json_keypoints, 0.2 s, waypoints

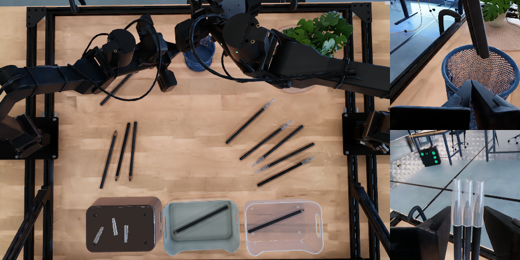R 276 3 274, 80 53 -28, 49 -85 -20, 29. L 227 47 106, 33 -86 -39, -93 -36 -1, 0. Camera -19 12 859, 4 1 -100, -2 -100 -1
{"right": {"points": [179.9, -60.7, 307.3, 264.1, 23.4, 279.0, 288.0, -17.7, 269.4]}, "left": {"points": [187.1, 150.1, 153.0, 217.6, 43.5, 106.0, 236.3, 50.7, 106.2]}}

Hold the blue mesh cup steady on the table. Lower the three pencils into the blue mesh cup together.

{"right": {"points": [178.2, -60.2, 284.0, 269.3, 12.3, 253.0, 279.2, -4.7, 249.2]}, "left": {"points": [186.8, 149.8, 152.7, 217.3, 44.2, 103.5, 236.0, 51.5, 103.6]}}
